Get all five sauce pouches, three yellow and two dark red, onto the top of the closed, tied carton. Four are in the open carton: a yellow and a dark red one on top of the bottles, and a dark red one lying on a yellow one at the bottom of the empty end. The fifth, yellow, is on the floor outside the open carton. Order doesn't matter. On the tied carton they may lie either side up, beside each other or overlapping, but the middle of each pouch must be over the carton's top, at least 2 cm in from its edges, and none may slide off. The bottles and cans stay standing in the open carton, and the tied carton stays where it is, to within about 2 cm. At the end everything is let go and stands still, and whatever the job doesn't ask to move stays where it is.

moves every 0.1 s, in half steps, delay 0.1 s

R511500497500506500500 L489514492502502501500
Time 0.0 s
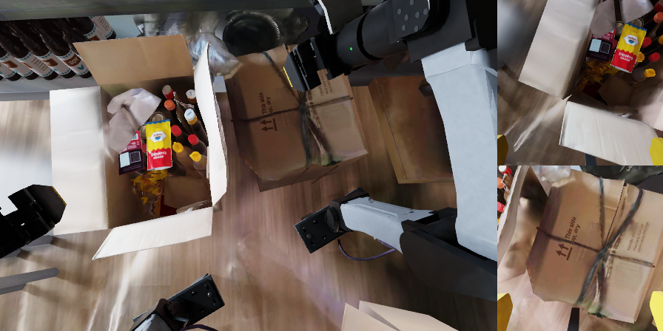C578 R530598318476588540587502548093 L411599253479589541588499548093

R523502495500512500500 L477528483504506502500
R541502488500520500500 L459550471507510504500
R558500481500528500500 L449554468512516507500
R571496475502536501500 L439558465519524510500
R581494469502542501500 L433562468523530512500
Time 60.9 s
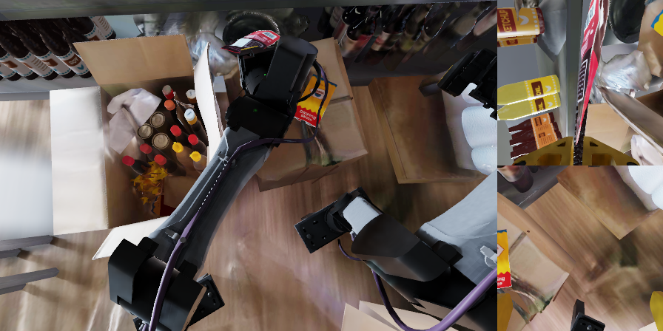C578 R596600299527589537580501440093 L501618335477544587506590456003

L648562576523560508499
L647562573526560507499
L648562571526562507499
L631556560525556504499
L613550548524548502499
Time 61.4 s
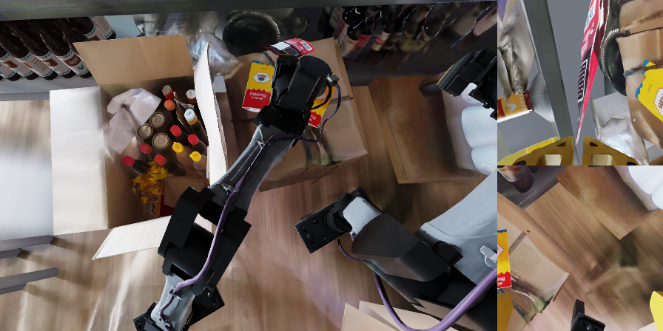C578 R596600299527589537580501440093 L522638347499539592487591462003

L581540530520536497499
L560530523519528494499
L545516518515522492499
L540510515515518494499
L535508510510518494499
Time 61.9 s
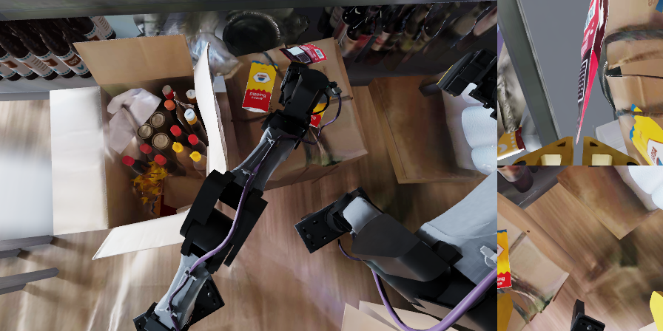C578 R596600299527589537580501440093 L529648351509534594481593469003

L532508508509516496499
L531508505506516497499
L531510505505516498499
L529512505504516497499
L529514505503516499499
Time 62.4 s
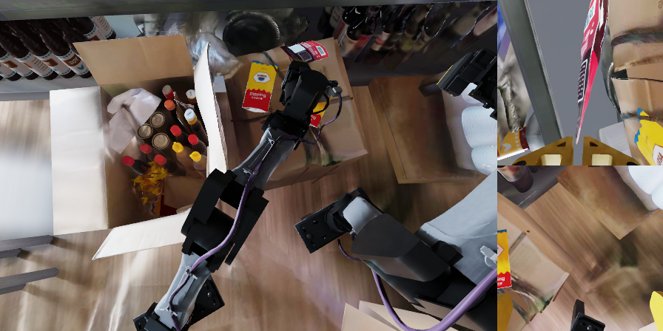C578 R596600299527589537580501440093 L530647351510531595482594471002

L529514505504516497499
L529514505504516497499
L529514505504516497499
L529514505503516499499
L529514505503516499499
L526512503503514499499
L523504503504512497499
L523498503504512497499
L523498503504512497499
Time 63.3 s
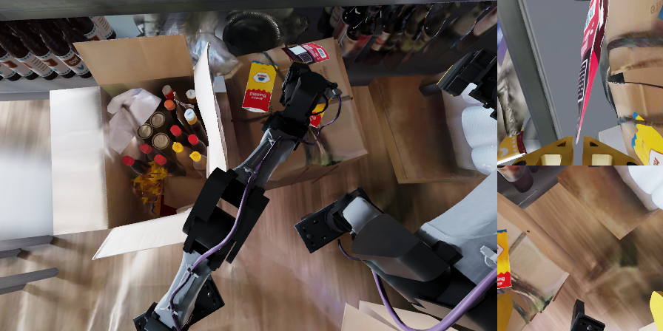C578 R596600299527589537580501440093 L531649351511531594482594471002

L523500503504512497499
L523500503504512497499
L523500503504512497499
L521500502504512497499
L523500503504512497499
L519500503503510499499
L517500502503508499499
L514500503503508499499
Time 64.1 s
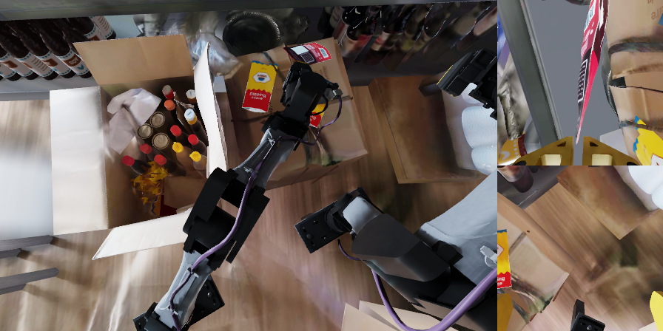C578 R596600299527589537580501440093 L532649351513531594481594472002

L514500503501508498499
L514500503501508498499
L514500503501506498499
L514500503503506499499
L514500503503506499499
L514508503503506499499
L515516506503506499499
L517528507503506499499
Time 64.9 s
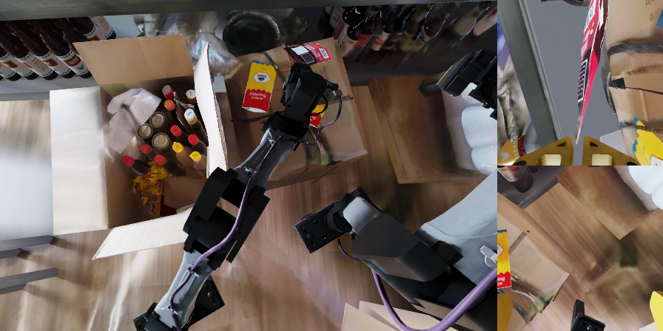C578 R596600299527589537580501440093 L532650351514531594481594472002

L519536508501506498499
L520532509504506497499
L520520509505506496499
L519514506504506497499
L517514502501506498499
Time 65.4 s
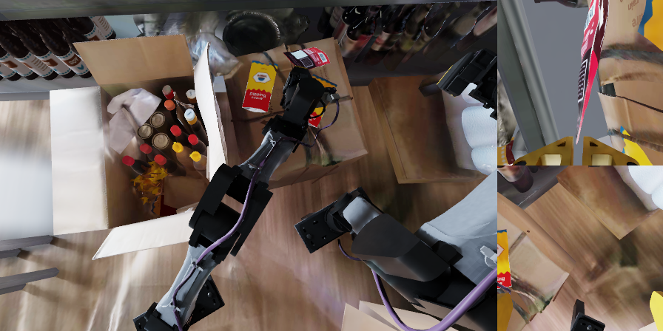C578 R596600299527589537580501440093 L533656352514530594482594473002

L515512501500506500525
L515510501500506500525
L515512501500506500518
L514518499497506501500
L513520498496506503500
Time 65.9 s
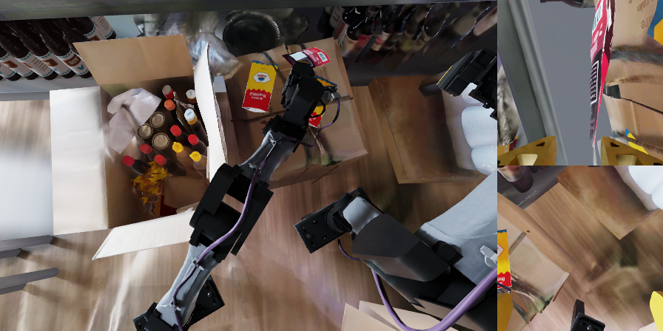C578 R596600299527589537580501440093 L533655353514527595483595475026

L513522498495506502500
L513522498495506502523
L513522500496506503523
L514522496495506502532
L513522493495506502520
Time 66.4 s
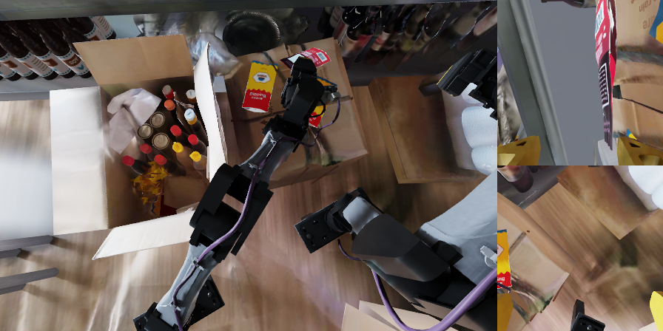C578 R596600299527589537580501440093 L533654353514527595483595475053

L509518480494506503522
L506512467494506503512
L506514467494506503507
L503484456494506503505
L503446449496506503505
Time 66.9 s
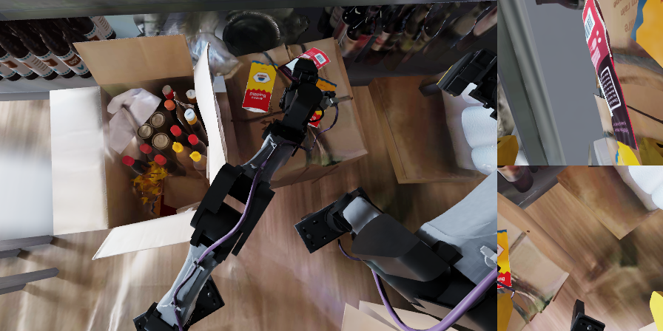C578 R596600299527589537580501440093 L533658351515528595483595475080

L505450453495506502500
L507456470
L502474483
L495494488494502503500
L493500487494502503500
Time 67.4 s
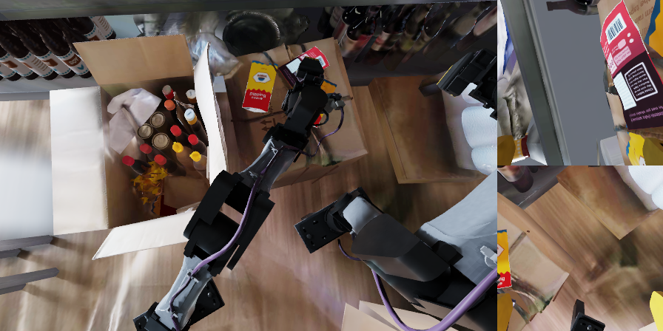C578 R596600299527589537580501440093 L534651346517527595483596476083

L493498487494502503500
L493498487494502503500
L494496490494502503500
L494494490494502503500
L494494490494502503500
L494494490495502502500
L494494490495502502500
L494494490494502503500
L494494490494502503500
L494494490494502503500
L494494490494502503500
L494494490495502502500
L496494491495502502500
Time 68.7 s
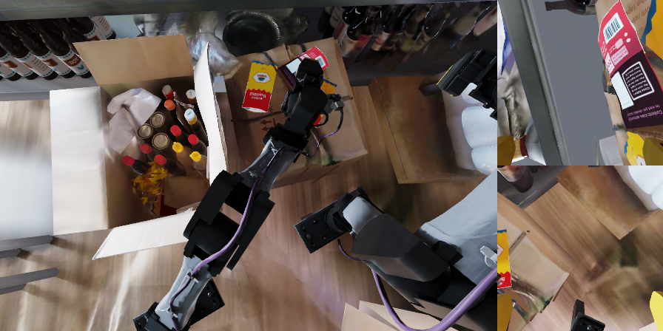C578 R596600299527589537580501440093 L534651346517527595482595476083

L497496494
L497502494494502503500
L497506494494502503500
L497506494494502503500
L497506494494502503500
L497506494494502503500
L497504494494502503500
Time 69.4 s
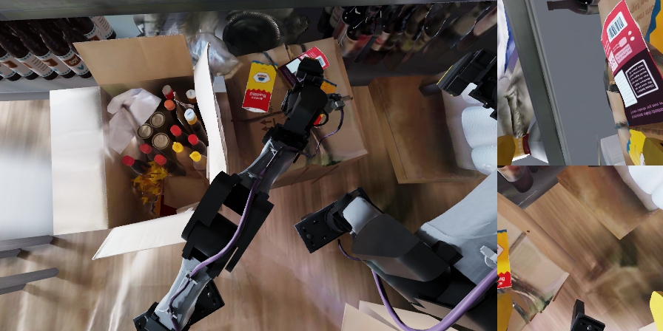C578 R596600299527589537580501440093 L534650346517527595482595476083

L498504495
hold
L498504499
L498504499
hold
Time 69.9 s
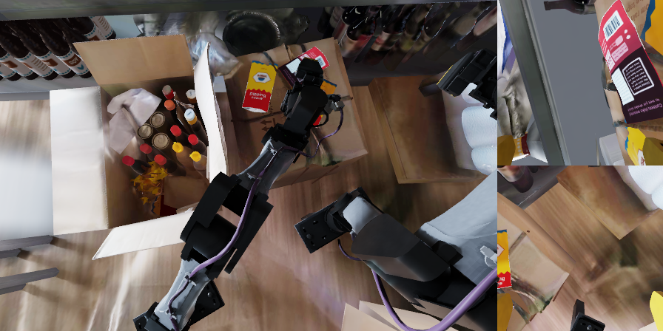C578 R596600299527589537580501440093 L534650345517529594481595475084

hold
hold
hold
hold
hold
hold
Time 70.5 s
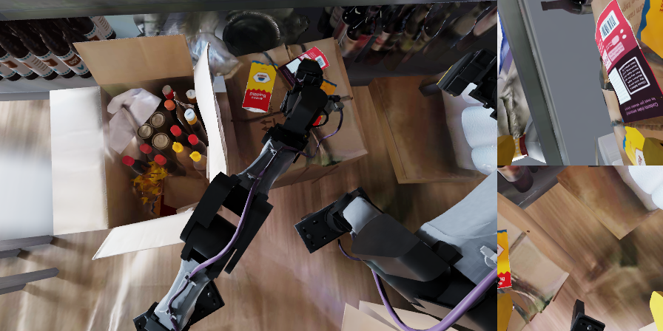C578 R596600299527589537580501440093 L533651345517530594481594474084

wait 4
L492496493498494492496
L483492489492488485500
L468482480487478475488
L456474476482470465490
L443470471478462456486
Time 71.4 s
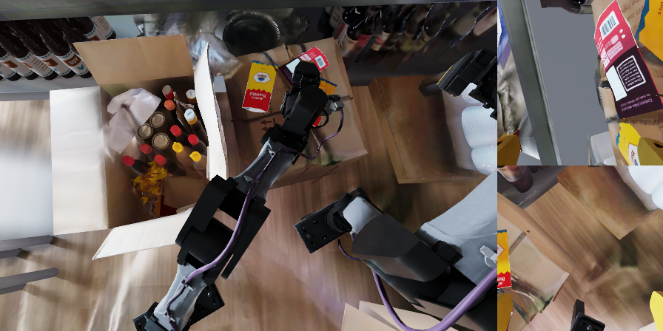C578 R596600299527589537580501440093 L532649343516533593489594469074

L434472467474454452488
L427480463470452447486
L422488463467448448487
L416496461464446449486
L409500462464446449486
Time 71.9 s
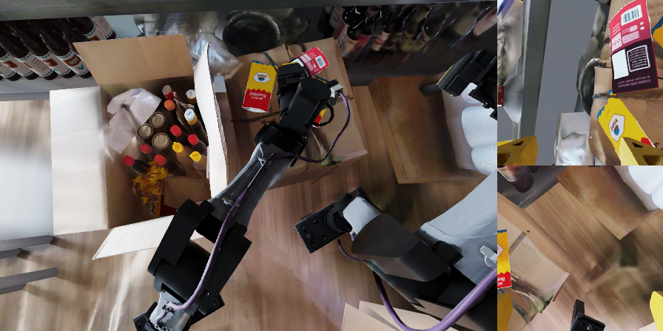C578 R596600299527589537580501440093 L524639335509543590526586457049

L407504458463444450486
L407502457464444449487
L410504451463446450486
L414506449464446449489
L413510446466446450489
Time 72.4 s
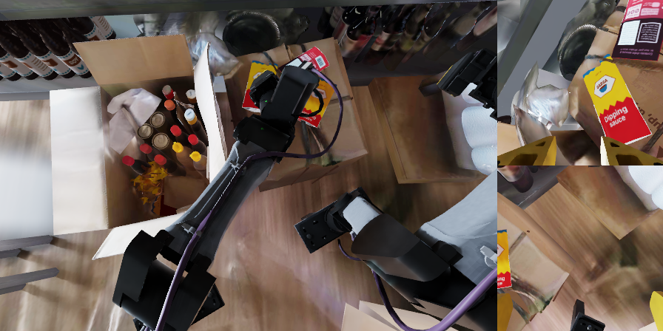C578 R596600299527589537580501440093 L509633328499558581564563456024

L414512444466446450493
L408522439467444452500
L404530434467442455500
L402536429467440457500
L402534429468440458500
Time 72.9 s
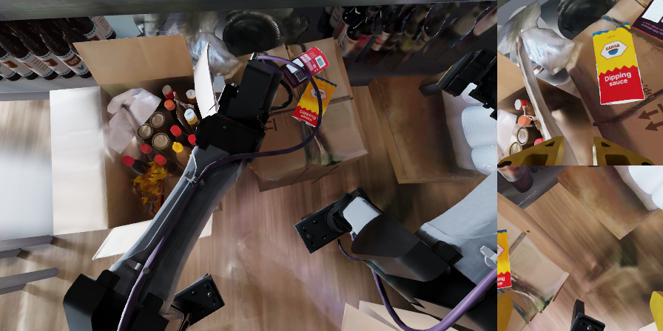C578 R596600299527589537580501440093 L493630318494571570591533475016

L404530430470438459500
L404528430472436460500
L409532433473436462500
L415536434473434465500
L422544437472434467500
